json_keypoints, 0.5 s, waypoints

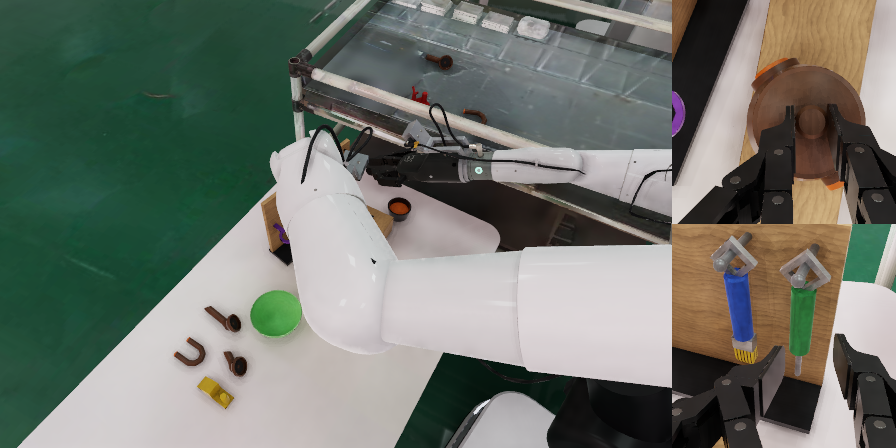R 578 -148 152, 88 25 -41, 27 -96 0, 29. L 502 20 163, 18 -46 -87, -93 -36 0, 18. Camera 135 486 928, 40 -46 -79, -75 -66 0
{"right": {"points": [472.1, -177.7, 200.6, 571.0, -124.4, 151.8, 584.4, -171.8, 151.9]}, "left": {"points": [480.1, 74.9, 267.0, 483.9, 12.9, 162.6, 519.1, 26.6, 162.6]}}

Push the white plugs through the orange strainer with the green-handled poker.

{"right": {"points": [499.9, -170.0, 188.2, 598.9, -117.0, 139.5, 612.1, -163.9, 139.7]}, "left": {"points": [477.7, 108.3, 303.5, 480.5, 42.6, 201.8, 511.1, 53.8, 200.6]}}
